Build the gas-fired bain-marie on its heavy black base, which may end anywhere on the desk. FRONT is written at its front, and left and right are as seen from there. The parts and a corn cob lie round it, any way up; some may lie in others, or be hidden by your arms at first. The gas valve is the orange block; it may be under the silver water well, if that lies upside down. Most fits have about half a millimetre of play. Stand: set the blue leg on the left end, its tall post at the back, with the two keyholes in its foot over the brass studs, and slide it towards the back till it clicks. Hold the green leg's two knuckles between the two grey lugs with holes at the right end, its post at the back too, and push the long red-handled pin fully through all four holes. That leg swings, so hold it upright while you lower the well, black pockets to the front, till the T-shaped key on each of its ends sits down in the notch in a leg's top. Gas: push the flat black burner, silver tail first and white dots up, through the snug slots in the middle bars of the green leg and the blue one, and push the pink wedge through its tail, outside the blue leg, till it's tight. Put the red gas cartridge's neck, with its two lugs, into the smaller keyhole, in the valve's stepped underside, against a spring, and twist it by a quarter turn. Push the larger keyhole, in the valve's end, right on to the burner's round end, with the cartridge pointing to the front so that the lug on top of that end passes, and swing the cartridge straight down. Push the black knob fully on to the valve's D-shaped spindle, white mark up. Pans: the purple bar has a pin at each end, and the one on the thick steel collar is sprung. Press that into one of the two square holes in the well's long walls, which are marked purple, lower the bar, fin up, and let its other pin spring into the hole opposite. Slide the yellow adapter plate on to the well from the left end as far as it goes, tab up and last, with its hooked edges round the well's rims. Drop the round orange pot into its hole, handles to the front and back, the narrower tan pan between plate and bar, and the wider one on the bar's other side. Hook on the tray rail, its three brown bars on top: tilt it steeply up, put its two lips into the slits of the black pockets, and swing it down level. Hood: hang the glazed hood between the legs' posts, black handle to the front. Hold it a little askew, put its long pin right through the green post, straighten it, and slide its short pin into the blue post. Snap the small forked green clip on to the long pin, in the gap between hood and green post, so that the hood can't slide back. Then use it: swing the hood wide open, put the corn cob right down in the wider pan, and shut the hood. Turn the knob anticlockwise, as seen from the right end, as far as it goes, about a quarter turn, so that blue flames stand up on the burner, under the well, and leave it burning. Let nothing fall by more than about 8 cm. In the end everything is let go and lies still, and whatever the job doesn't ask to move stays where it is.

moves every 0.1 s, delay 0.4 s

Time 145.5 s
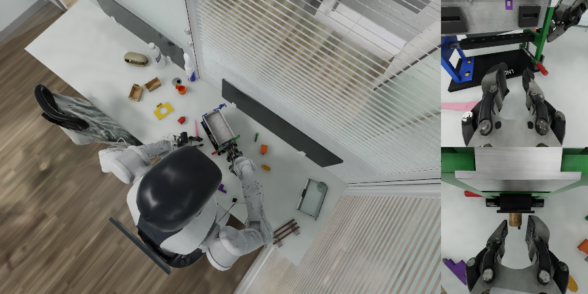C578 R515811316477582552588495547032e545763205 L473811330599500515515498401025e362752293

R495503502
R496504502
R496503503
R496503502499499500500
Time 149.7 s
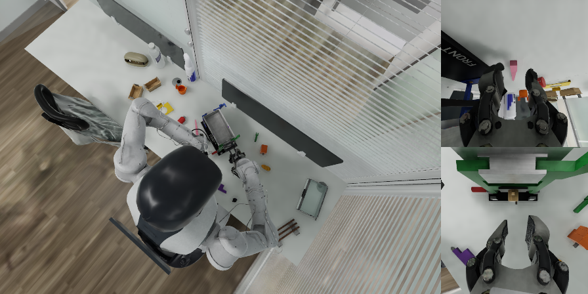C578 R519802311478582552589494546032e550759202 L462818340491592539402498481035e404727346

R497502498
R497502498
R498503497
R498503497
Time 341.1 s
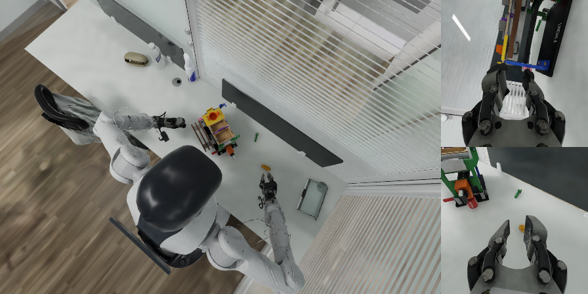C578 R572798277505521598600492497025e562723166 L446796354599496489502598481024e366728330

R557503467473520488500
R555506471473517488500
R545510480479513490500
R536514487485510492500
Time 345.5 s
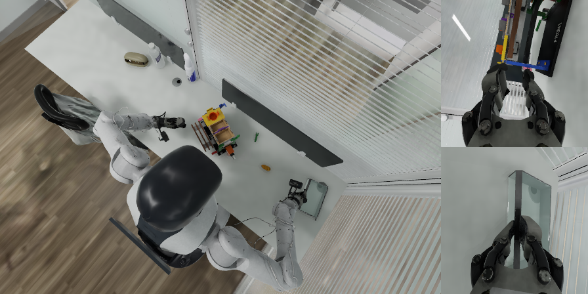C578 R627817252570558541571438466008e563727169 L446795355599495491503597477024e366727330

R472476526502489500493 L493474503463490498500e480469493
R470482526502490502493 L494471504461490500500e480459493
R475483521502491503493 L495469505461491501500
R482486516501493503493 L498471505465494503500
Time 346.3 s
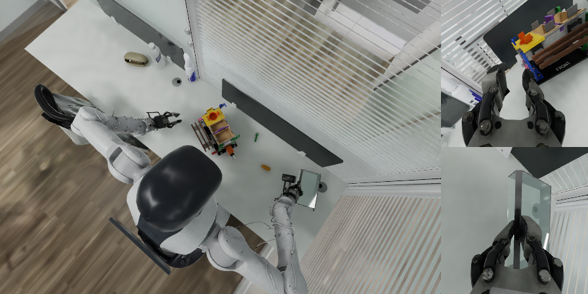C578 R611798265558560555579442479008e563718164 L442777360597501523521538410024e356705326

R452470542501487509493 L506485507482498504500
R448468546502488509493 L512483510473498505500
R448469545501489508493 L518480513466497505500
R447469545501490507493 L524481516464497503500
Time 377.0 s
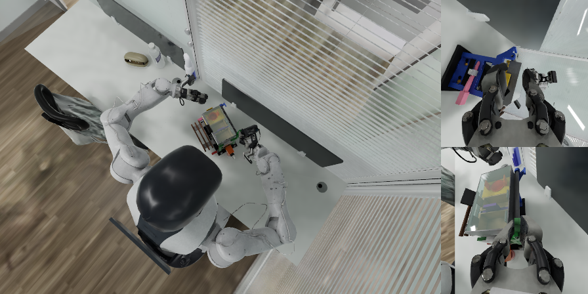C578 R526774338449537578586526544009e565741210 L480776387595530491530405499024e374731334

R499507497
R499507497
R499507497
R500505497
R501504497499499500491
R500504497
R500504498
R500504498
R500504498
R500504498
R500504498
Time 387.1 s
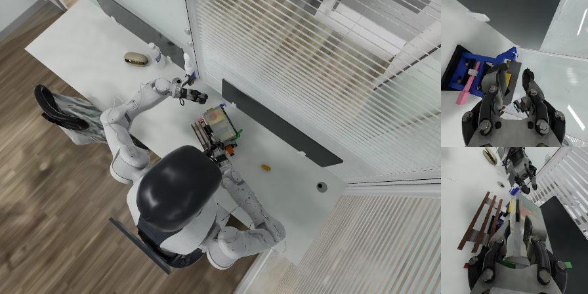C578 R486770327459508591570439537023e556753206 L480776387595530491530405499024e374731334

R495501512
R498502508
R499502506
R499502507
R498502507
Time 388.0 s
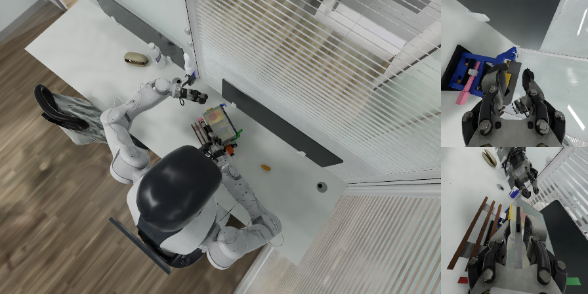C578 R482771335458506591570439537023e553756212 L480776387595530491530405499024e374731334

R501501502499501499476
R501500501499501500488
R500502500499500500493
R500502500499500500493
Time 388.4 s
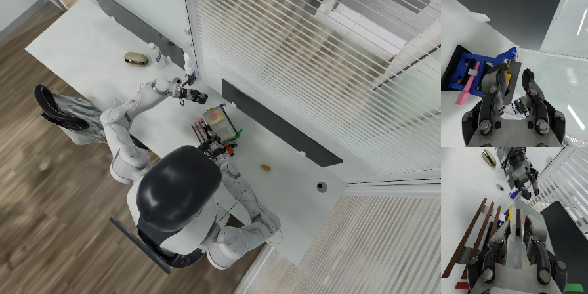C578 R481771336459507591570439537012e552756214 L480776387595530491530405499024e374731334

R500502500499500500493
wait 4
R504493502496500506493
R507484503492500513493
R510479504492501515493
R511479505492500515493
R513480506492500515493
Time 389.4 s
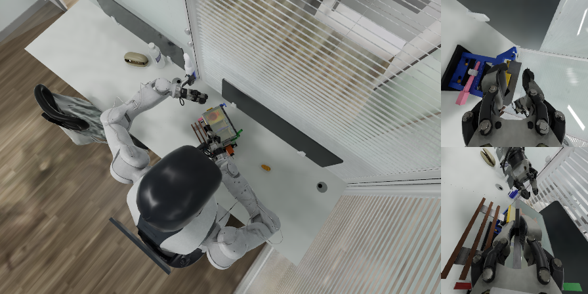C578 R482770337458507591572442538008e552756214 L480776387595530491530405499024e374731334

R514480507492500515493
R516481507492501515493
R517482508491501515493
R518484509491500515493
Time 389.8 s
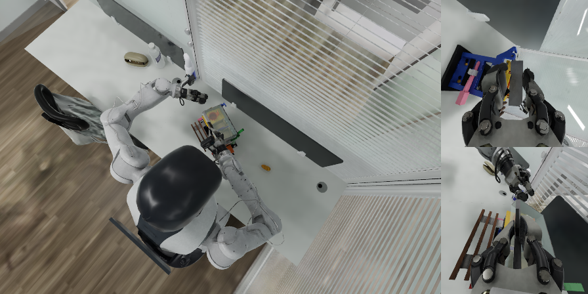C578 R486761340457508590583465544008e553755214 L480776387595530491530405499024e374731334

R519486509492500515493
R519487510492501515493e497503503
R520488511492501515493e496503504
R521490511492501516493
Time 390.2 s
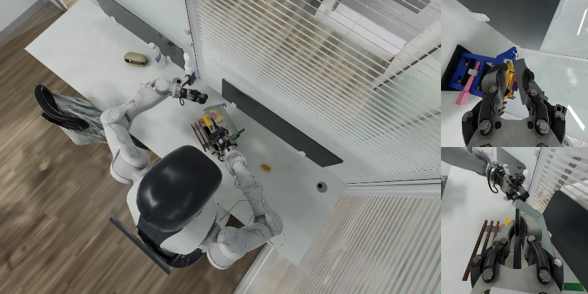C578 R493754343454510588588492546008e554754214 L480776387595530491530405499024e374731334

R521492511491501516493
R521494512491500515493
R521495512492500515493
R522497512491500515493
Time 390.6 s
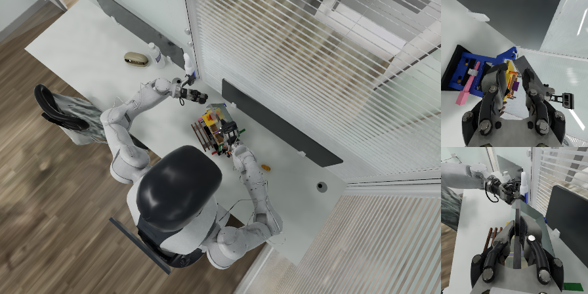C578 R501749347452509587587518546008e554754216 L480776387595530491530405499024e374731334

R522499512491500515493
R522501512491500515493
R522502511491501515493
R522504511491501515493
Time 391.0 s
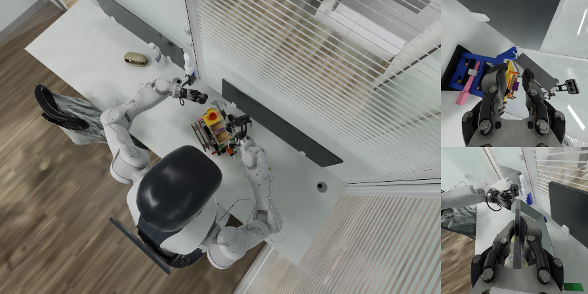C578 R510746352450508586580544542008e553753219 L480776387595530491530405499024e374731334

R522505512491500515493
R519507511492500514493e492502513
R516507509493500511493e492502511
R512506507494500510493
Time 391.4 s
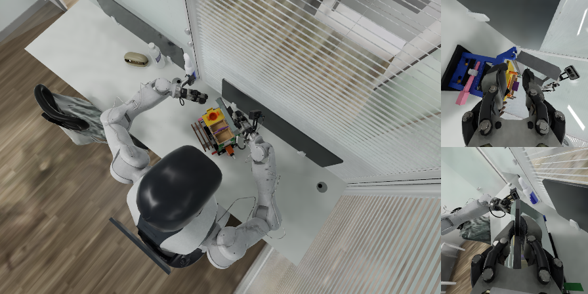C578 R519747357449507585567566535008e552752224 L480776387595530491530405499024e374731334

R506504504497500505493
R504504503498500504493
R504504503497499505493
R505504503496499505494
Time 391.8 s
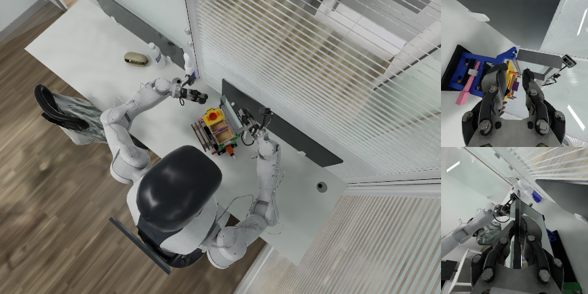C578 R526749360447506585554580528007e550752228 L480776387595530491530405499024e374731334

R504504502497500504494
R503504502497500504494
R503504503497499504494
R503504503497499504494
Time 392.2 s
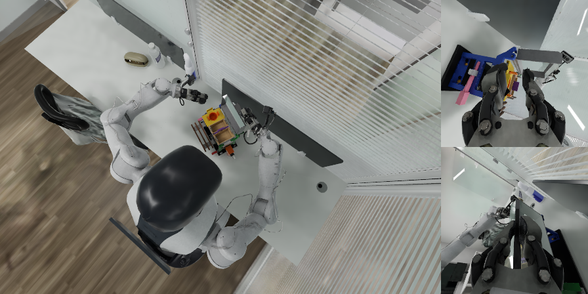C578 R529750362447505585548584525007e550752230 L480776387595530491530405499024e374731334

R500502501
R498501500
R498501499
R498501499
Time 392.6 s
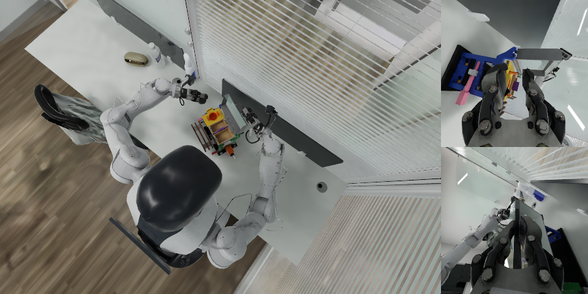C578 R531752363447505585543588522007e549752231 L480776387595530491530405499024e374731334

R498501499
R498501499
R498501499
R498501500
R498500500
R501500500500500499520
R504500500500500499520
R513497487500500500515
R521494475
R526494473496501494522
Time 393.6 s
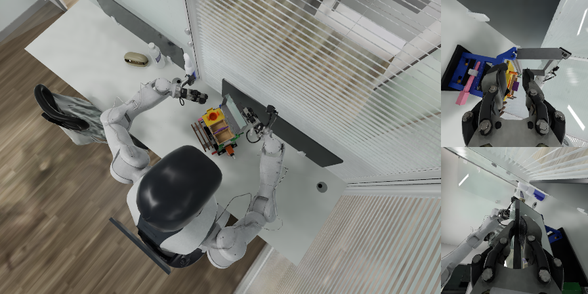C578 R531752363446505584543588522010e549751231 L480776387595530491530405499024e374731334

R525495475493500488522
R526493478489498482513
R527496480485497479500
R522495485489497484500
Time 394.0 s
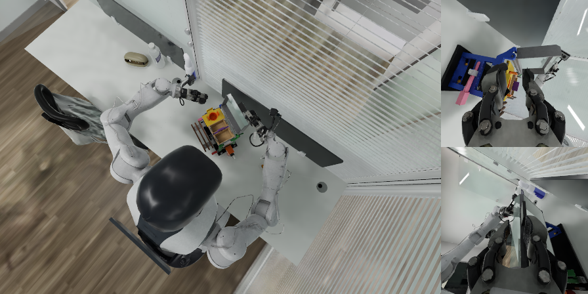C578 R537751355446509583544588519034e553750226 L480776387595530491530405499024e374731334

R517496490492497490500e508485503
R519506484488495487500e508482506
R525508479486493483500
R529519470484487477500
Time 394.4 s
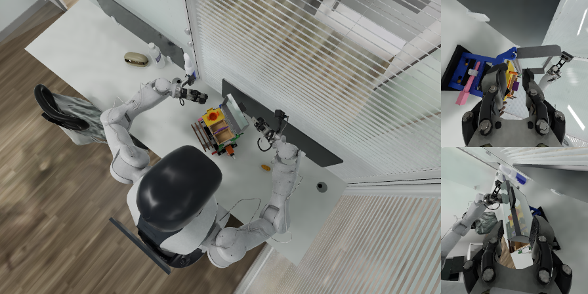C578 R545750346447536577563577507047e561742222 L480776387595530491530405499024e374731334

R530530463482483472500
R526540461484482469500
R522545461487481469500
R516544464488483472500e509483490
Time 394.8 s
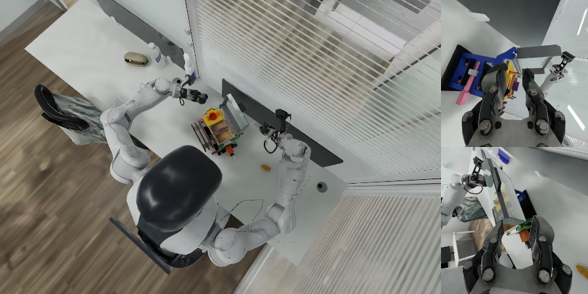C578 R552757336449563558579561503047e565734224 L480776387595530491530405499024e374731334

R512539470490486475500e509483490
R512527479494490480500
R508519486496492487500
R509516488497492490500
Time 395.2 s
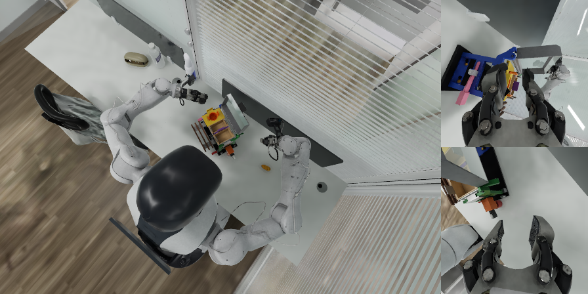C578 R559773322468589533595529515047e567728224 L480776387595530491530405499024e374731334

R509518487497491490500e505487496
R514529477497482487500e507487488
R520537469497472484500
R520543464499468486500
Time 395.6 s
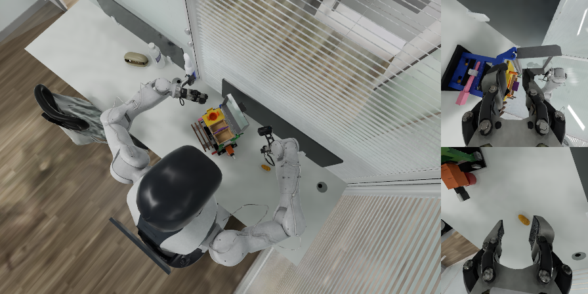C578 R563785312489598519595505530047e570724221 L480776387595530491530405499024e374731334

R516546464501466489500
R512541467501472494500
R508535472501477498500
R506523482501484499500
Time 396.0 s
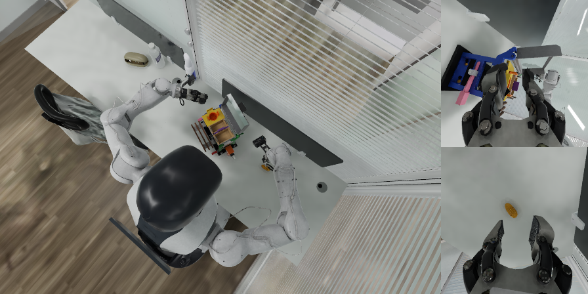C578 R570799301504599514577488562047e571722215 L480776387595530491530405499024e374731334

R503517486500490500500
R500507495501495501500
R500502498
hold
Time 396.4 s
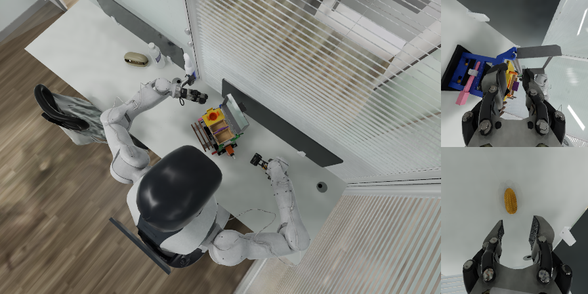C578 R574814289506598517550482585047e572725205 L480776387595530491530405499024e374731334

hold
hold
hold
hold
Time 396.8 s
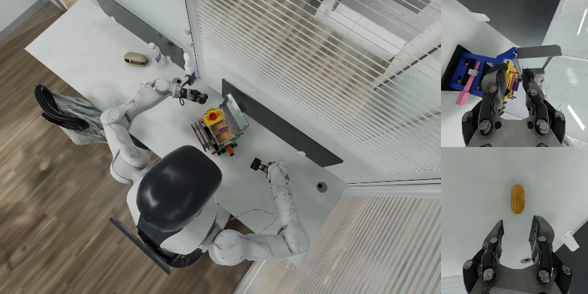C578 R574816288506598517546482587047e572725203 L480776387595530491530405499024e374731334

hold
hold
hold
hold
R499509502
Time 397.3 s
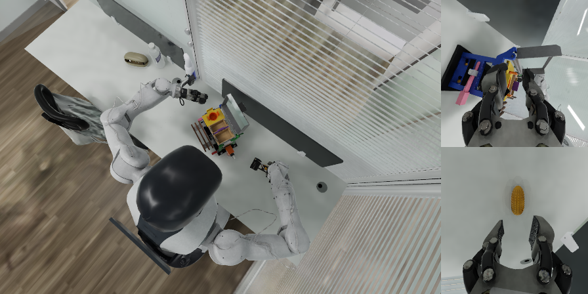C578 R574816288505598518546482587047e572725203 L480776387595530491530405499024e374731334

R499516503500501500500
R497514502
R498512501
R499512503
R498512502e500498509
R498510501e501496508
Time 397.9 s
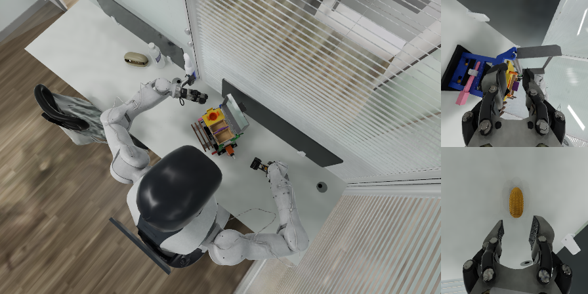C578 R574819289505598518547482587047e571727204 L480776387595530491530405499024e374731334

R500506501
R500505502
R500506503
R499508502
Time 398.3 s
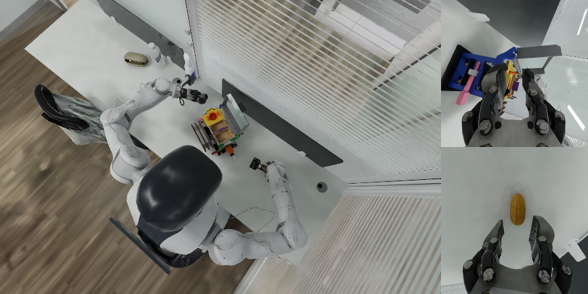C578 R574824289505598518547482587047e571727206 L480776387595530491530405499024e374731334

R499507501
R498504500500500500460
R499502500500500500460e501496504
R498501500500500500466e501496504
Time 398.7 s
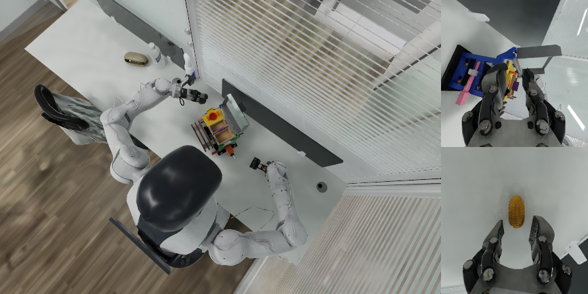C578 R574826290505598518547482586047e571727208 L480776387595530491530405499024e374731334

R498501501500500500477
R498501501500500500477
R498501500500500500477
hold
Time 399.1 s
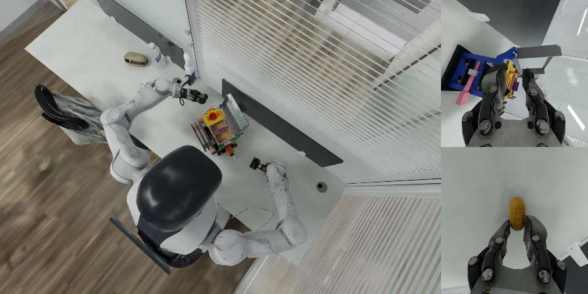C578 R574827290505598518547482586024e571727209 L480776387595530491530405499024e374731334

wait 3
R499488500
R499476500
R499468503501499498490
R495467506501498498490
R491476507501496498490
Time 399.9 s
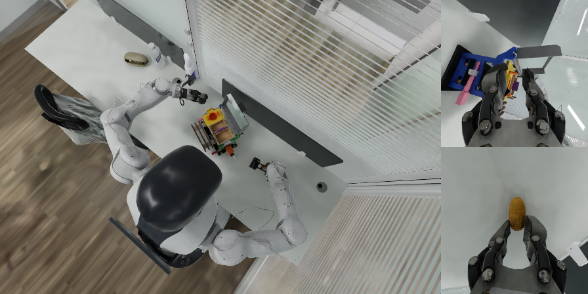C578 R573826290504598518547482586023e571726208 L480776387595530491530405499024e374731334

R491483509502496497490
R485484510502496496490
R480481515502495496490
R467472523501493496490e500489521
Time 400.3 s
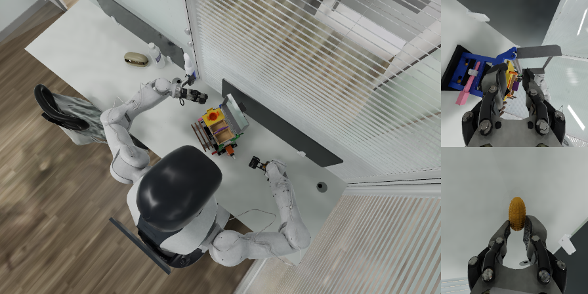C578 R571814292505598519544480587023e573722207 L480776387595530491530405499024e374731334

R459465529501491495490e499486530
R453461533500488493490
R453461532499487492490
R451461533500485491490
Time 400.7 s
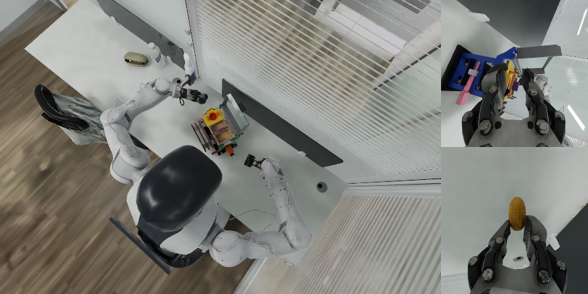C578 R562807297509597521538477590023e572720212 L480776387595530491530405499024e374731334

R452461533500484490490
R451462532502484490490
R451463534504484490490e475468545
R453469533505484489490e471467543
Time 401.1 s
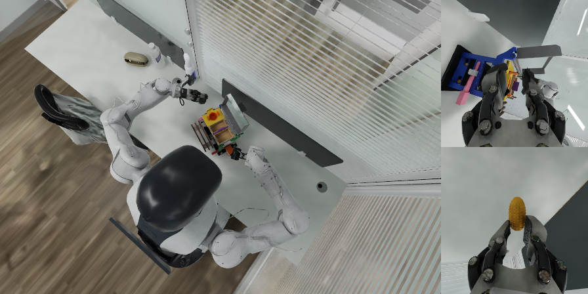C578 R543792309515596522519475595023e569713227 L480776387595530491530405499024e374731334

R457473534505484488490
R466483528503487489490
R475488524502489490490
R484493518501493492490e475477519
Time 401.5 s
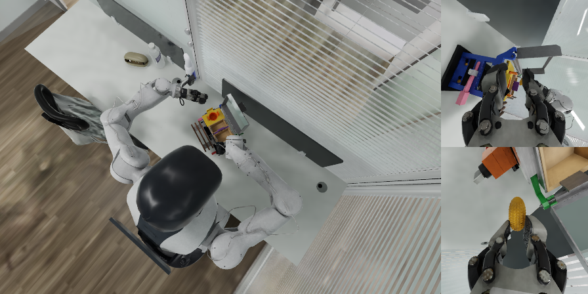C578 R522778322522593530493471595023e560705245 L480776387595530491530405499024e374731334

R489495514501495494490e477473515
R491495514500496496490
R489496515499498497490
R492498509e485490508
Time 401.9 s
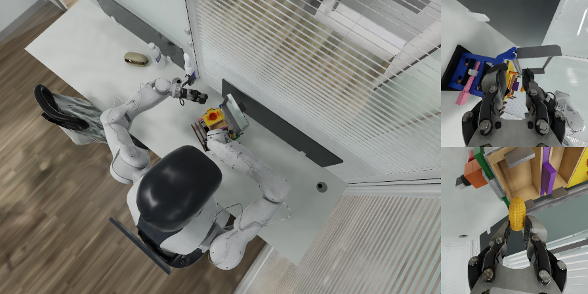C578 R510774331528589536475470592023e549699256 L480776387595530491530405499024e374731334

R497498504e493490503
R502498502
hold
hold
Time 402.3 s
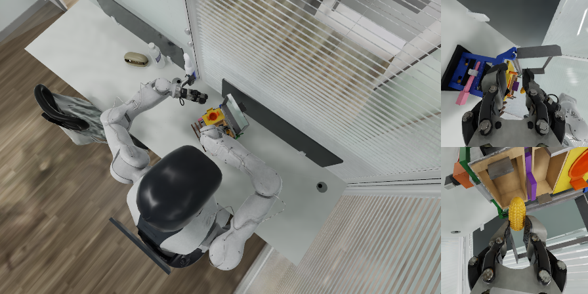C578 R506773336530588537470472591023e543693261 L480776387595530491530405499024e374731334

hold
R499508500
R500515501500501500490
R500513500
R499511500e493496504
R499511500501501500490e492494504
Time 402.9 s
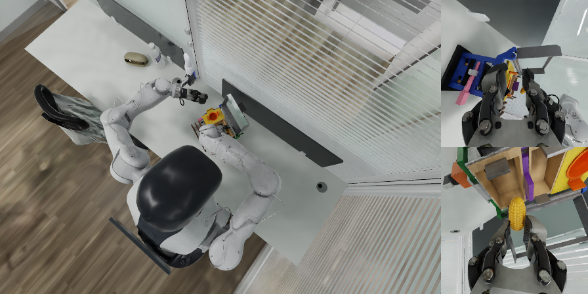C578 R507773337531587537470472591023e541692262 L480776387595530491530405499024e374731334

R502509500
R501506500
R500505500
R499507500
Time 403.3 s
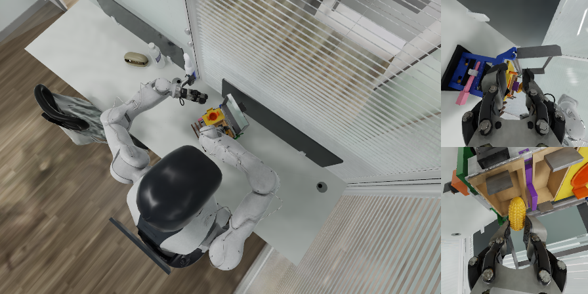C578 R506779336531588537471472592023e540693263 L480776387595530491530405499024e374731334

R499508500
R499508500
R499507500
R499504500
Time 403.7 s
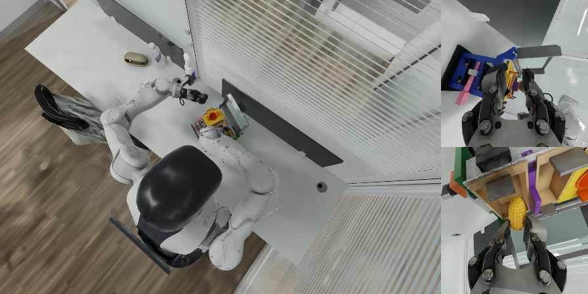C578 R507781336532587537471472592023e539693263 L480776387595530491530405499024e374731334

hold
hold
hold
R500503500
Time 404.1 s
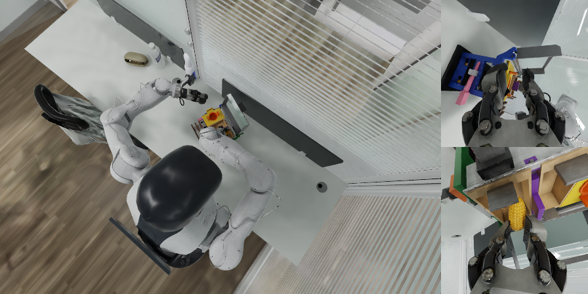C578 R507783336532587537471472592023e538694264 L480776387595530491530405499024e374731334

R500506500
R500506500
R500506500
R500506500
R500505499
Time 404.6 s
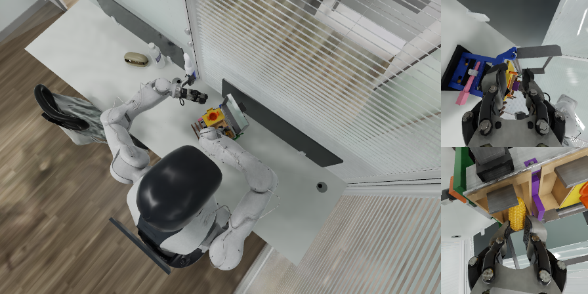C578 R507785337532587537471472592023e538695264 L480776387595530491530405499024e374731334

R500505499
R500506500
R500505500
R500505500
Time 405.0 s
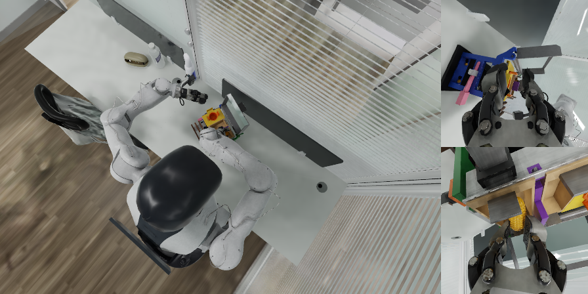C578 R507787336532587537471472592023e538696264 L480776387595530491530405499024e374731334

R500506500
R500505499
R500503499
Re501505500
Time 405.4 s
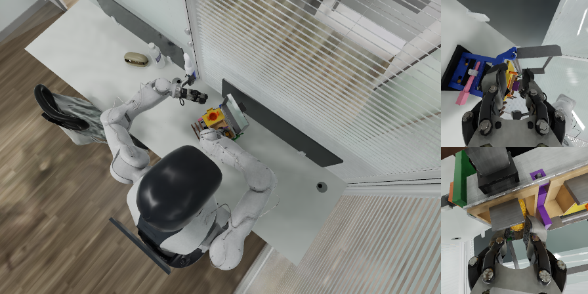C578 R507788337532587537471472592023e538698265 L480776387595530491530405499024e374731334

hold
hold
R502498501
R502498501
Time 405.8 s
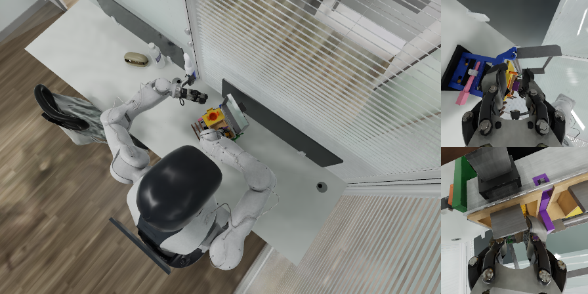C578 R506790336531587537471472591023e538699265 L480776387595530491530405499024e374731334

R502499500
hold
hold
R501500500500500499514
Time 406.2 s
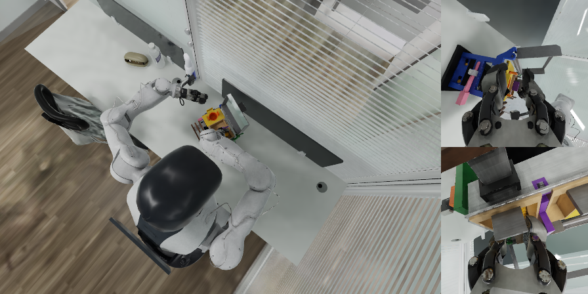C578 R506790336531588537471472592023e538699265 L480776387595530491530405499024e374731334

R501500500500500499507
hold
hold
hold
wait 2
